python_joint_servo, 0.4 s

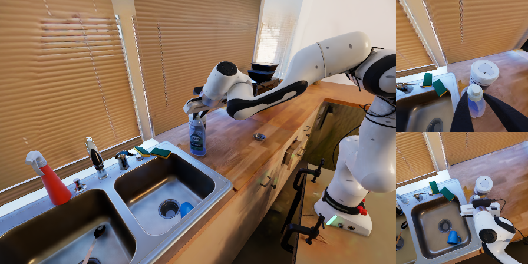R joints 13 2 -2 -112 -35 141 108, 679 81 498, 56 -28 -78, -45 -89 0, 33. Camera 250 736 855, 48 -73 -49, -84 -54 -1
arm.servo_j([0.230, 0.035, -0.028, -1.963, -0.614, 2.456, 1.893])
arm.gripper.move(0.033)

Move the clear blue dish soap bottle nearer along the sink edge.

arm.servo_j([0.229, 0.041, -0.033, -1.984, -0.642, 2.481, 1.927])
arm.gripper.move(0.022)
